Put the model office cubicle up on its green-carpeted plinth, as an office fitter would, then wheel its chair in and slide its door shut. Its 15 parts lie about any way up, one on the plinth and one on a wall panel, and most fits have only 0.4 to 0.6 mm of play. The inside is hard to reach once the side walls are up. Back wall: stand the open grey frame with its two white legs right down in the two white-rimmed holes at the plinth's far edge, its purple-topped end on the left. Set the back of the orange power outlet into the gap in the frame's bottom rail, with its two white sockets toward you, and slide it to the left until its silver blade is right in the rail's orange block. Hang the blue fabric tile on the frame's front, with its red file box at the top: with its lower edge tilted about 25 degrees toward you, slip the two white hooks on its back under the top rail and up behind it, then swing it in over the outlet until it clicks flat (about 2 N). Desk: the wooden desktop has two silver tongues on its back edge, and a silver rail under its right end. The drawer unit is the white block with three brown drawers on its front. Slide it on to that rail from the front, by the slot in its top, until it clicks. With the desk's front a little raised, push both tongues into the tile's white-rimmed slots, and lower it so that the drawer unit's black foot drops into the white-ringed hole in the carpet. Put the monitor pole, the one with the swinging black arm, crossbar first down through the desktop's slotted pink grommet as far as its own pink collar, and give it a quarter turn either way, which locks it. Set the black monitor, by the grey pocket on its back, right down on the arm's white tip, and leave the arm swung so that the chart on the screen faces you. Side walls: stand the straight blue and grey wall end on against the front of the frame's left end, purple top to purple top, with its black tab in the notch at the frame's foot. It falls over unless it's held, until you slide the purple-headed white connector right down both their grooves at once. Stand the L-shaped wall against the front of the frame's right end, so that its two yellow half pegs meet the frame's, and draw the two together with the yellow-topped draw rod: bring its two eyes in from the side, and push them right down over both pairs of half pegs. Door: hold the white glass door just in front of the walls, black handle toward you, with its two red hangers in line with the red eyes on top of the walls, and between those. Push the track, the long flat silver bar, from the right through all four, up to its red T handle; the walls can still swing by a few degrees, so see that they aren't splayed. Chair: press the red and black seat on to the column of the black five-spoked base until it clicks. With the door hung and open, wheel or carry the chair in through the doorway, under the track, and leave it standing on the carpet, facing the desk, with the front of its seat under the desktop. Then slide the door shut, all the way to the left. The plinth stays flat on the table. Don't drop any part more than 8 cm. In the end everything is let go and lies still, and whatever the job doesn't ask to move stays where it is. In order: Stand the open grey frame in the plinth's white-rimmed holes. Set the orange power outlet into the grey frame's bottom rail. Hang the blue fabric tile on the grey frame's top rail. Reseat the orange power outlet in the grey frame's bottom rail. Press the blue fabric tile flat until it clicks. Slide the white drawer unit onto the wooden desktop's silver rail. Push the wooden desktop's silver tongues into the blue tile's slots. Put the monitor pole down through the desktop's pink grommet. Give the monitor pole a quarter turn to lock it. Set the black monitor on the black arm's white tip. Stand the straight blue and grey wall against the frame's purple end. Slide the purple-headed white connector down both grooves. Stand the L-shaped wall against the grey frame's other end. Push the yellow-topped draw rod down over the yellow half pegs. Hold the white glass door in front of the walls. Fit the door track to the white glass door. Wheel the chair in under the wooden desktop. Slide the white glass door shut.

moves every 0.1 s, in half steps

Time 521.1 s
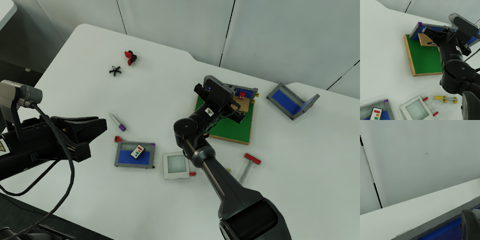C566 R541653342564530570573502432009 L465593289562557554579454458014

R503496497499516504491
R501496497499506504491
R504496499
R502496499
R502494499
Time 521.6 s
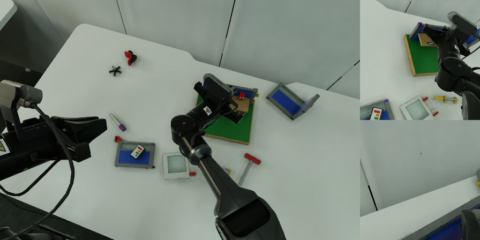C566 R541653342567531568571502429009 L465593289562557554579454458014

R501496497
R502496499
R500496500
hold
hold
